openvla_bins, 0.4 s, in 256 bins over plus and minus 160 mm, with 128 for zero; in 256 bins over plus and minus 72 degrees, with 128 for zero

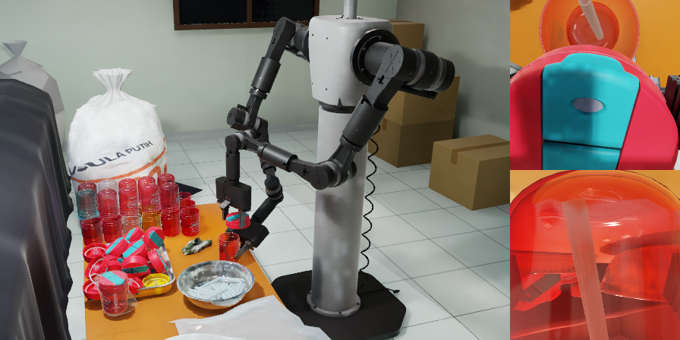R -90 293 1958, -60 69 -41, 72 24 -65, 71. L -74 175 1930, 0 94 34, -70 -25 67, 79. Camera 987, 0 -94 -34

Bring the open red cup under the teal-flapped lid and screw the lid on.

128 128 128 128 128 128 174 104 148 112 128 128 128 204
